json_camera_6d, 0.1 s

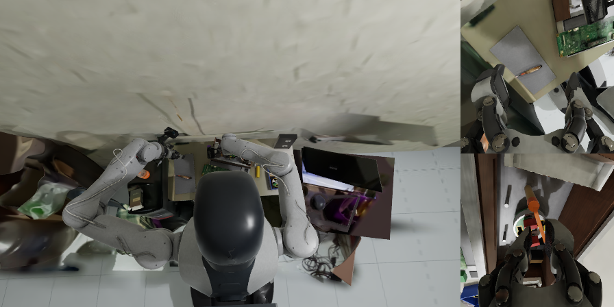R -21 -11 1325, -7 15 99, -8 -99 15, 17. L -282 1 1134, 36 7 93, 85 38 -36, 77. Camera 1280, -2 -31 -95
{"right": {"position": [-0.021, -0.011, 1.325], "rotation": [-0.994, 0.069, -0.086, -0.081, -0.986, 0.147], "gripper": 0.017}, "left": {"position": [-0.282, 0.001, 1.134], "rotation": [0.381, -0.921, -0.080, 0.851, 0.383, -0.359], "gripper": 0.077}}

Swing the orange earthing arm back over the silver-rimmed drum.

{"right": {"position": [-0.020, -0.002, 1.324], "rotation": [-0.995, -0.082, -0.064, 0.070, -0.983, 0.170], "gripper": 0.018}, "left": {"position": [-0.282, 0.001, 1.134], "rotation": [0.381, -0.921, -0.080, 0.851, 0.384, -0.359], "gripper": 0.078}}
